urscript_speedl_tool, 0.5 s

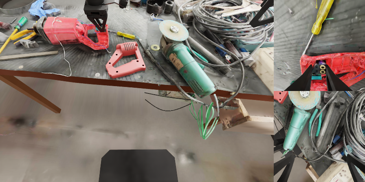R 291 147 298, -27 94 22, 64 0 77, 99. L -133 287 454, -2 100 4, 7 4 -100, 25. Base. Camera 329, 1 87 50, 100 -1 0

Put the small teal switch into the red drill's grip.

speedl(in_tool([0.000, 0.000, 0.000, 0.00, 0.00, 0.00]), a=5) # right
rq_move(2) # right
speedl(in_tool([-0.013, -0.002, -0.003, 0.01, 0.02, -0.01]), a=5) # left
rq_move(217) # left
set_base([0.000, 0.000, 0.000])
